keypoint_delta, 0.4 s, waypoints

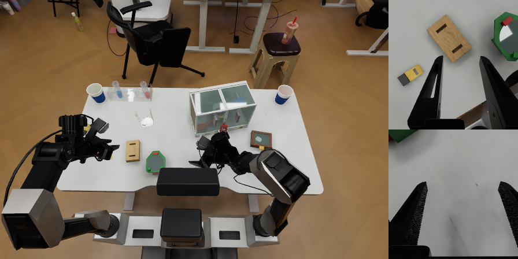R 10 828 358, -73 61 31, 46 10 88, 72. L -302 697 347, 35 77 54, 85 -1 -53, 36. Camera 896, 1 86 51, 100 -1 0

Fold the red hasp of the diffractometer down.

R565485490551481657607455571 L500500500496500502504500498
